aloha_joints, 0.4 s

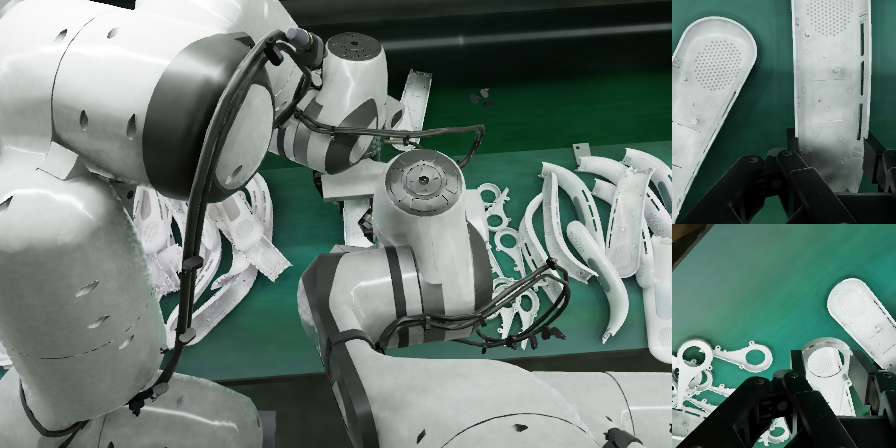R joints 0 -45 55 -175 48 145 44, 268 -56 148, 23 -2 -97, 60 79 13, 40. L joints -10 19 -15 -138 3 151 -35, 421 8 37, -10 -1 -99, -11 99 0, 48. Camera -96 11 939, 47 3 -88, 2 -100 -2
[-0.181, 0.325, -0.262, -2.404, 0.052, 2.628, -0.609, 0.54, -0.002, -0.782, 0.954, -3.059, 0.831, 2.533, 0.776, 0.45]

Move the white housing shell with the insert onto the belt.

[-0.145, 0.277, -0.289, -2.334, -0.012, 2.453, -0.549, 0.09, -0.085, -0.650, 0.969, -2.915, 0.698, 2.568, 0.528, 0.00]
